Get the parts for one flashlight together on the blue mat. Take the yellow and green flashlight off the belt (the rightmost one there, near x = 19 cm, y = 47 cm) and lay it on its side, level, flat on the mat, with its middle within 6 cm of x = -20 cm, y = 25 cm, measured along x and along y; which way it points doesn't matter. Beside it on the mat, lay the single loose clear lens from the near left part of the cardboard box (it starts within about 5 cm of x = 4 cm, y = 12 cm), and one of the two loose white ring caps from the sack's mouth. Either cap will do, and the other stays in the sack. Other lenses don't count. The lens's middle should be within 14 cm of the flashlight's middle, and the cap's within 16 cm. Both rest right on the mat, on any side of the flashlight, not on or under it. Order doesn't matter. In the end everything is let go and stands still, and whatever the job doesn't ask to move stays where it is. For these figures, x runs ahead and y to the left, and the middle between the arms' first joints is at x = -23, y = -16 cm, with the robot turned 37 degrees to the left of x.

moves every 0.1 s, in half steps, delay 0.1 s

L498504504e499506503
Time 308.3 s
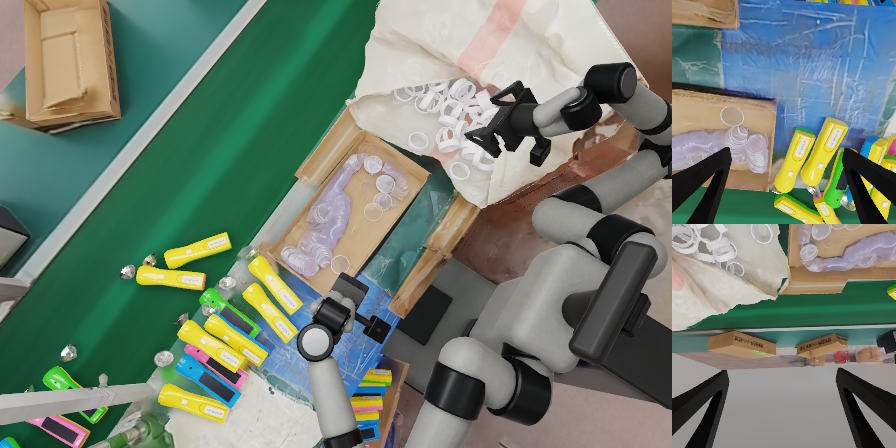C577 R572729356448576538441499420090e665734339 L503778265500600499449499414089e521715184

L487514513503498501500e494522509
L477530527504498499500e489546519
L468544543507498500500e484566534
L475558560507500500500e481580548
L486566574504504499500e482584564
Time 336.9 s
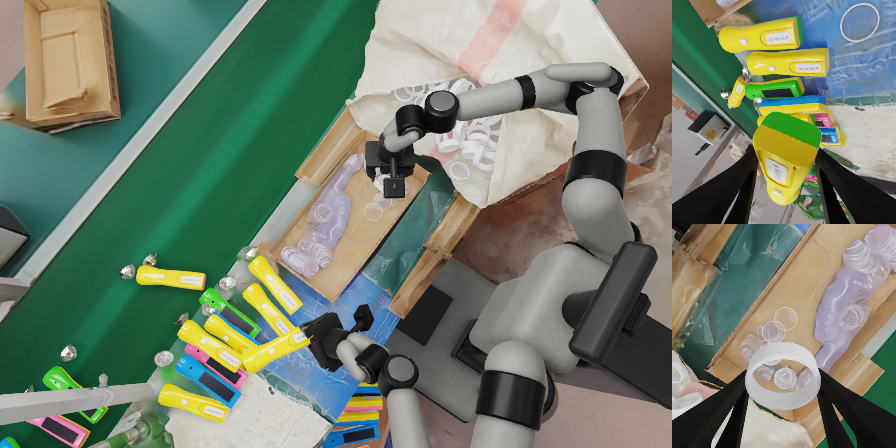C577 R530775339498596473400497498054e622715363 L489780249440579513539543418046e541688178

R500500500500500500504 L647654454499520498490e451590520
L606582483503518501490e472564511
R500500500500500500490 L548532500503510501490e487532506
L508508504
L498502504
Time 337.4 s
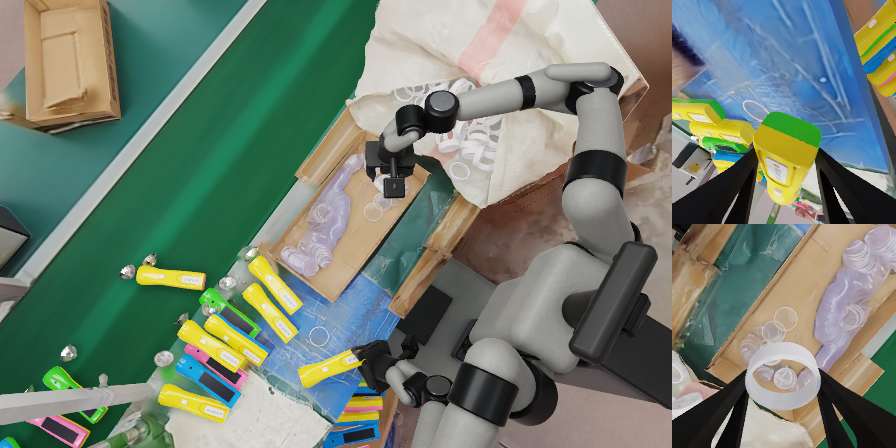C577 R530775339498596473400497498054e622715363 L514808239444581517533540414046e533703181

R500500500500500500504
hold
R500500500500500500490 L498524501
L499546498
L502558499
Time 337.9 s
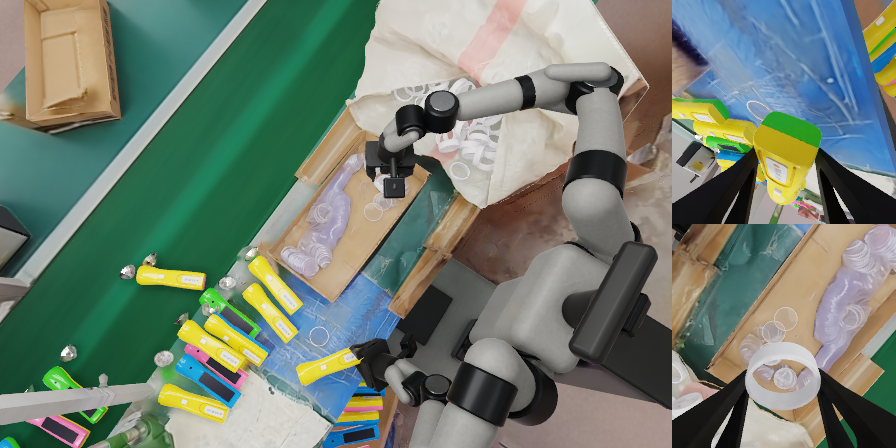C577 R530775339498596473400497498054e622715363 L512809240443580518531542415046e532705182

R500500500500500500504 L510562501
L504544502
R500500500500500500490 L504528502
L502512499499500498514
L499506498500500500507
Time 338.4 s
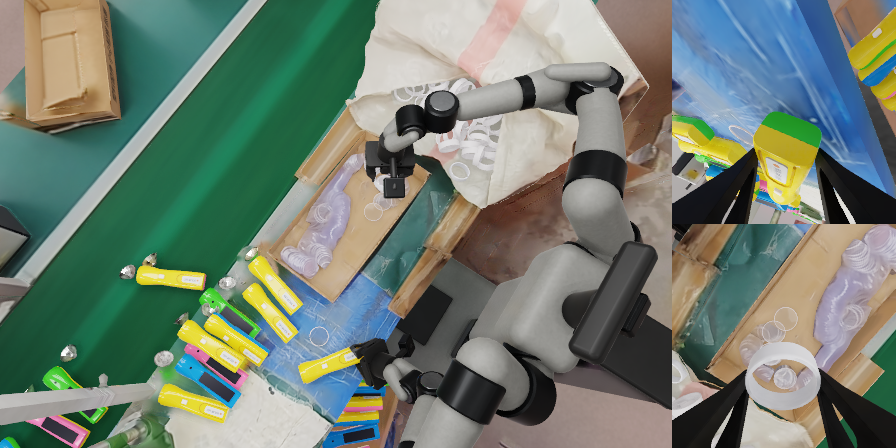C577 R530775339498596473400497498054e622715363 L513819240443580518531541414046e528715185

R500500500500500500504 L499504498500500500505
L499504498
R500500500500500500490 L501504497
L501504497
R500500500500500500504 L501504497
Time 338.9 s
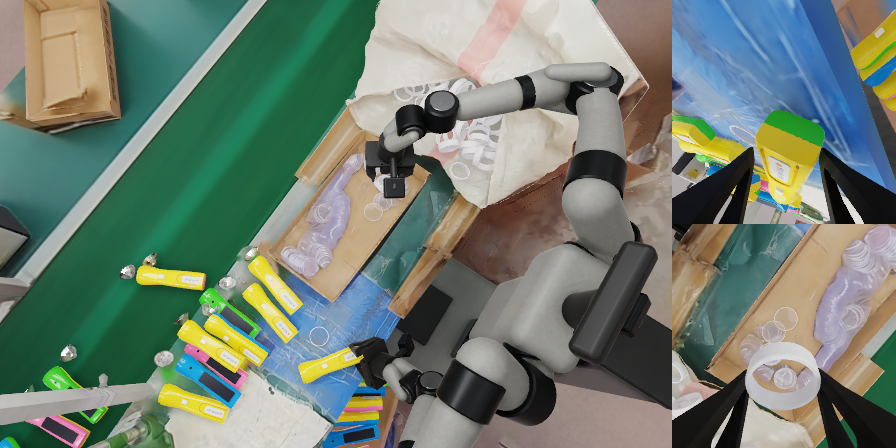C577 R530775339498596473400497498054e622715363 L513819240443580519531542414052e528715184

L503484491
R500500500500500500490 L506466484
L504436473
L493414476
R500500500500500500504 L470412455
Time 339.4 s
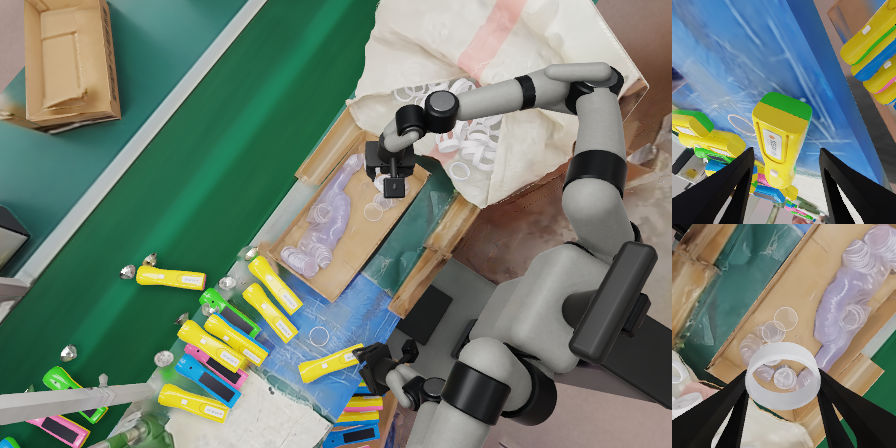C577 R530775339498596473400497498054e622715363 L514813236445581518531540414052e532706182

L454422430
R500500500500500500490 L444426415
L443426413499496506500
R500500500500500500504 L443424418
L448428414
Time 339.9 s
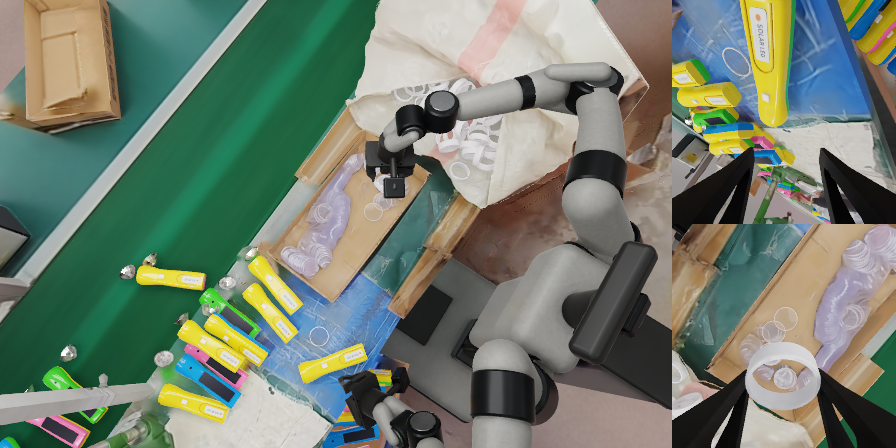C577 R530775339498596473400497498054e622715363 L505796221445582518531540414052e553683175

R500500500500500500490 L454438423
L461448430
L481470464e541492497
R500500500500500500504 L493486486e524500496
L501496502
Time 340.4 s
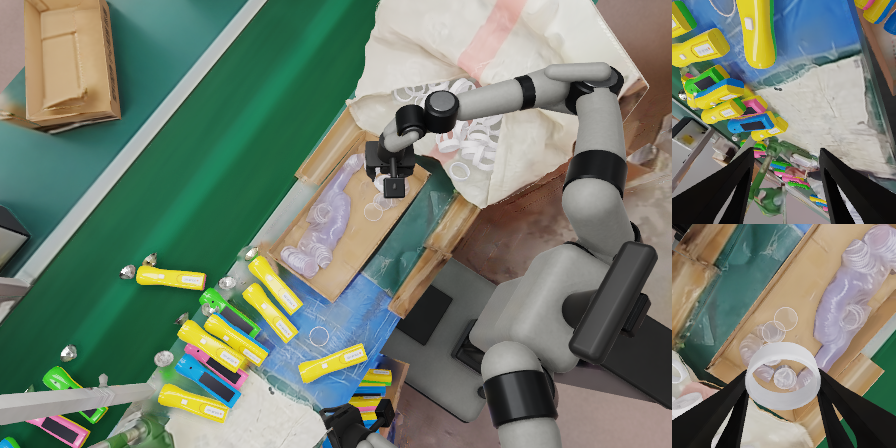C577 R530775339498596473400497498054e622715363 L496784207443580518531541414052e567674175

R500500500500500500490
hold
R494514473502496499490
R491526446504492499504
R489524447506492501500
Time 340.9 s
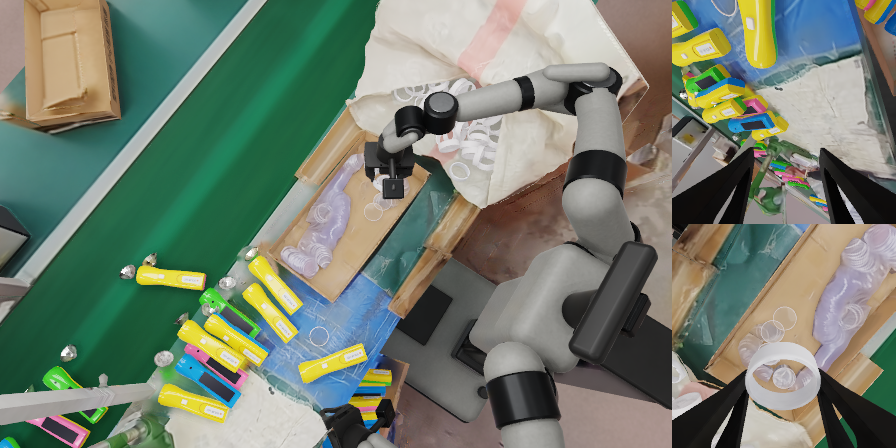C577 R529776337498597474400497497054e621715363 L496784207443580518531541414052e568675175

R490520444504490502490
R486526447507492503490e468508495
R484530429506488501490e457510493
R486518449506492501504
R480510458508494504500
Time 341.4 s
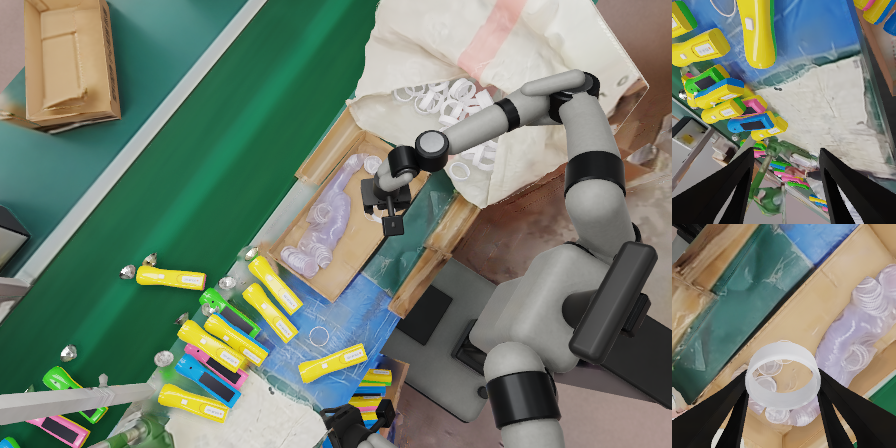C577 R528784321501597477401498487054e613720361 L496784206443580518531541414052e568675174

R485522448508492502490
R487532425506488501490
R488520448504492502504e462506489
R487520456504494502500e462502489
R483524452507494503490
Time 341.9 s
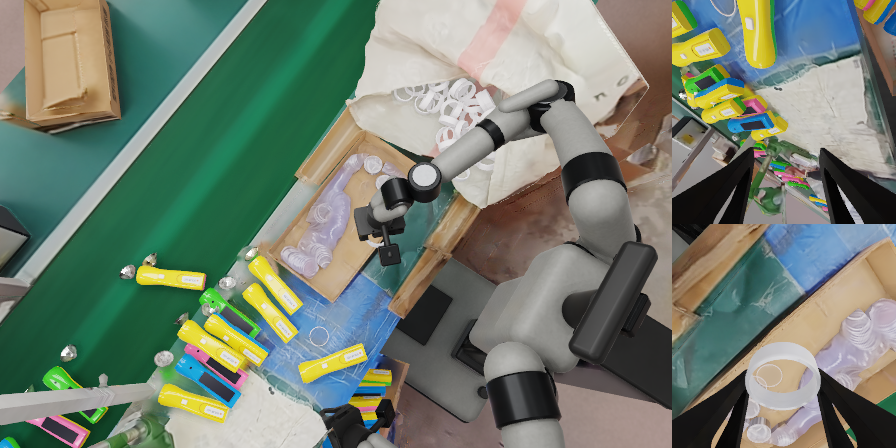C577 R525789309501598482402498481054e604724359 L496784206443580518531541414052e568675174

R479526432508490504490
R485520448504492502490
R485520452506494501504
R485526448508494502500
R489532428506488501490
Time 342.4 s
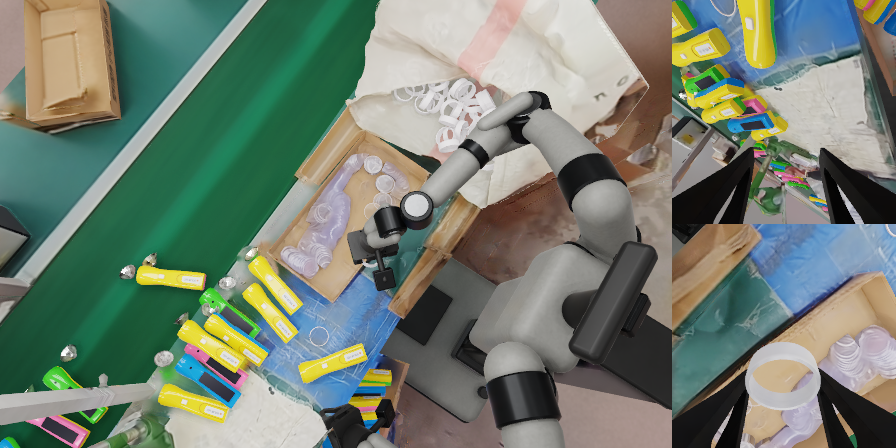C577 R522795297500599488403497475054e594727354 L496784206443580518531541414052e568675174

R489520447503490501490e457504475
R486520454506494501490e455502472
R485524448508494502504
R482526428507490503500
R488518446504492502490
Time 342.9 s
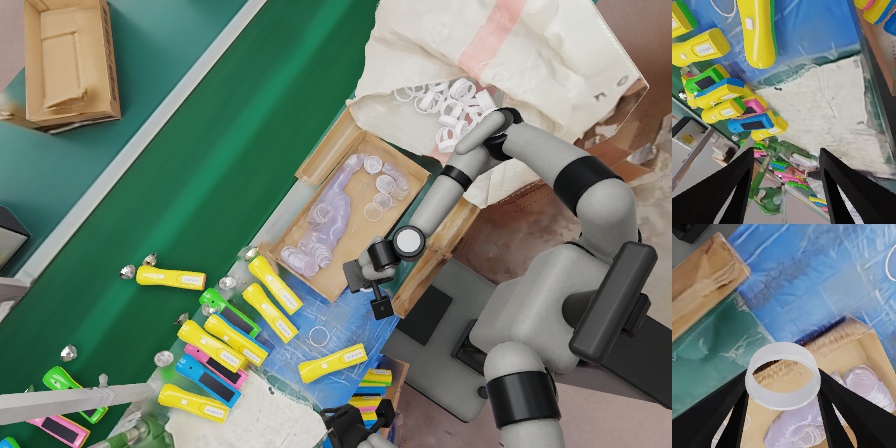C577 R519801283501600493405499468054e583731347 L496784206443580518531541414052e568675174

R489520450504492502490
R486528447507492503504
R487534429508490502500
R491520443503492501490e461504456
R491526453503494501490e469506460
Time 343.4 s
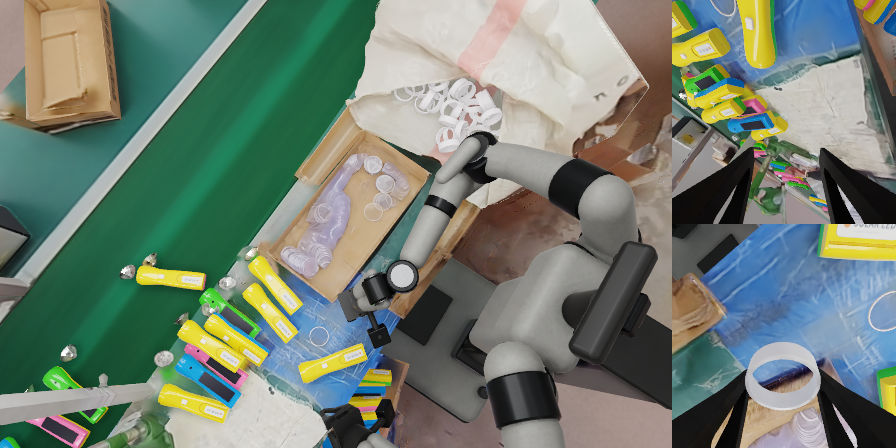C577 R517808269501600497408500461054e573735336 L496784206443580518531541414052e568675174

R490544459506494501504
R494542461504494502500
R500544471499496503490
R498556489
R499548498
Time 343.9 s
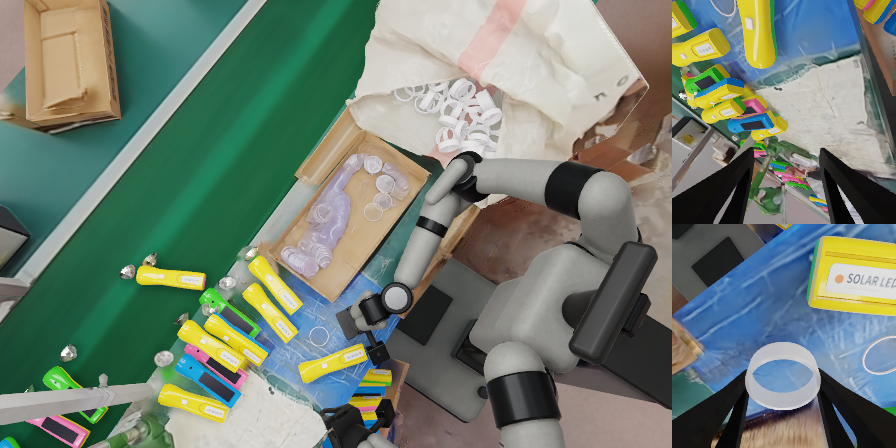C577 R516818261501600499409500458054e569739328 L496784206443580518531541414052e568675174

R504532495500498500504
R496508493499498503514
R496500493499498503514
R497500499501500502510
hold
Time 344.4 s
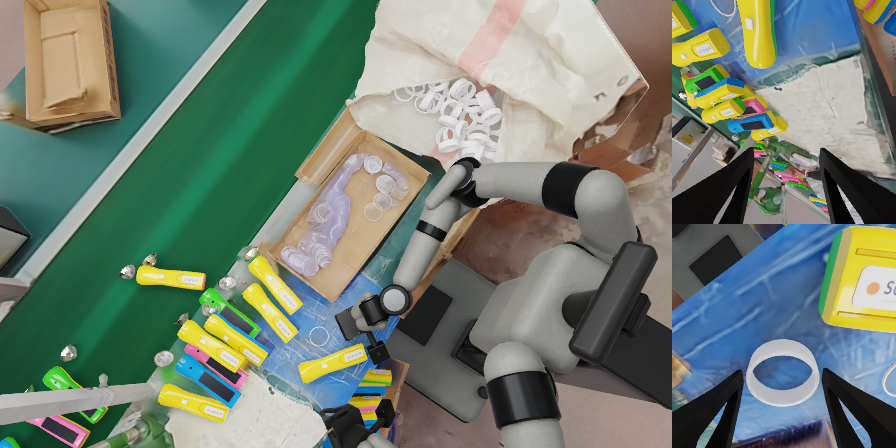C577 R517824261501600500410501457066e569742327 L496784206443580518531541414052e568675174

hold
hold
R497476499
R498452501
R502422518
R506408534
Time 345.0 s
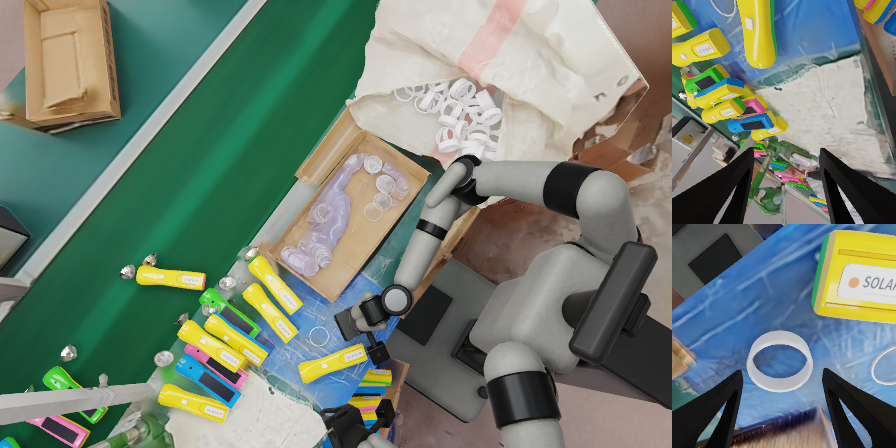C577 R516818261500600500410500457066e569740328 L496784206443580518531541414052e568675174

R509416557
R510430563
R509462542
R507490517
R507500500
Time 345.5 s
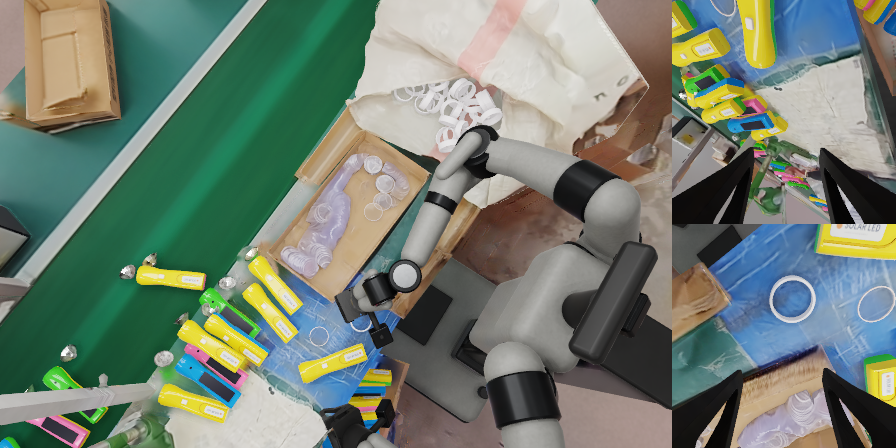C577 R516801271499600500409499458066e572729338 L496784206443580518531541414052e568675174

R509502499
R509502499
R508502497
R504500499
hold
hold
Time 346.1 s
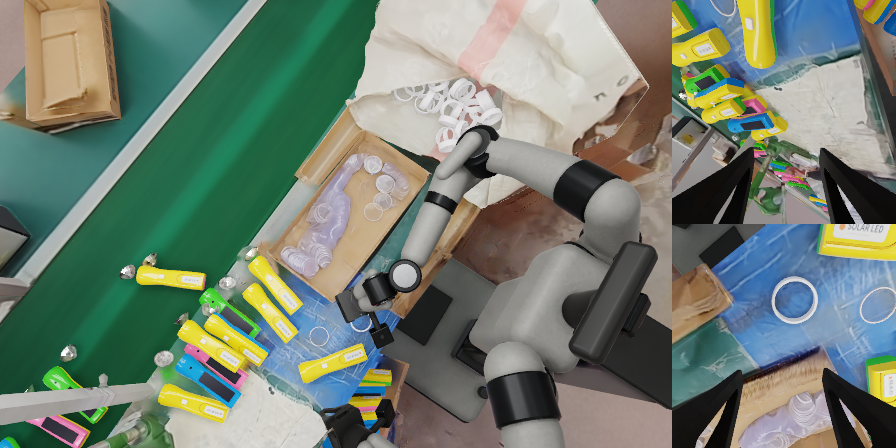C577 R517801271500600500409500458066e572729338 L496784206443580518531541414052e568675174

hold
hold
hold
hold
hold
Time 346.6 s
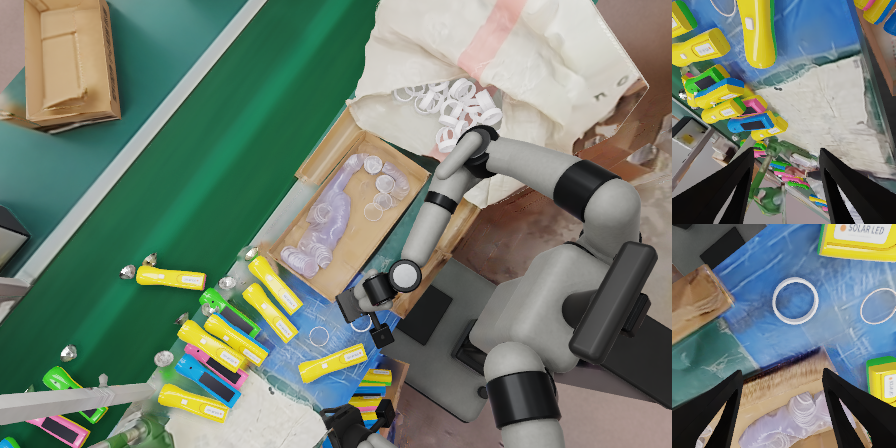C577 R517801271500600500409500458066e572729338 L496784206443580518531541414052e568675174

hold
hold
hold
hold
hold
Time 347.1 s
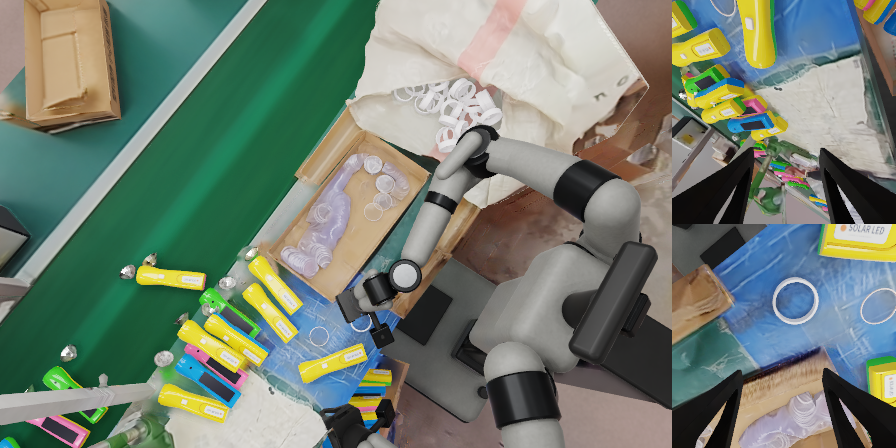C577 R517801271500600500409500458066e572729338 L496784206443580518531541414052e568675174

done
